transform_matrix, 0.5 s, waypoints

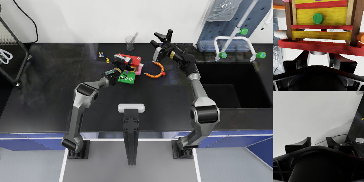R 464 -125 427, 76 64 -3, -22 22 -95, 36. L 567 25 146, 88 -44 -17, 44 90 -2, 40. Camera -199 -12 1038, 50 -2 -87, -1 -100 2
right matrix: 0.607 -0.218 0.765 0.464 -0.734 0.218 0.644 -0.125 -0.307 -0.951 -0.028 0.427; gripper: 0.036
left matrix: -0.159 0.441 0.883 0.567 0.060 0.897 -0.438 0.025 -0.985 -0.017 -0.169 0.146; gripper: 0.040

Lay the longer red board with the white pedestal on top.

right matrix: 0.607 -0.218 0.764 0.464 -0.733 0.220 0.644 -0.125 -0.309 -0.951 -0.026 0.427; gripper: 0.037
left matrix: -0.153 0.436 0.887 0.582 0.058 0.900 -0.432 0.024 -0.987 -0.014 -0.163 0.151; gripper: 0.000
